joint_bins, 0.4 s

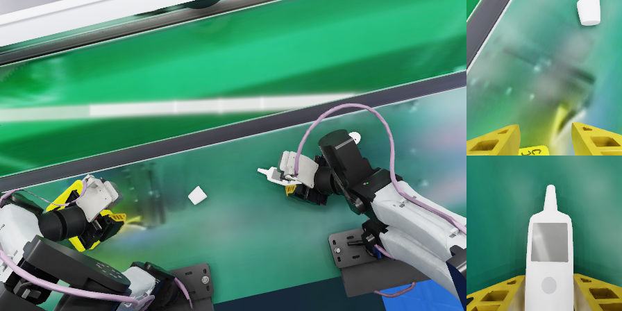R joints 20 59 7 -5 -27 -34, 169 -90 13, 31 59 -74, 88 -47 0, 31. L joints 47 86 47 -68 32 114, 177 296 78, 23 -53 -82, -89 -46 5, 38. Camera -4 7 877, 29 2 -96, -21 -97 -9

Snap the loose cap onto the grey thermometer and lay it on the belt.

109 131 155 71 104 103 0 103 117 103 135 153 126 128
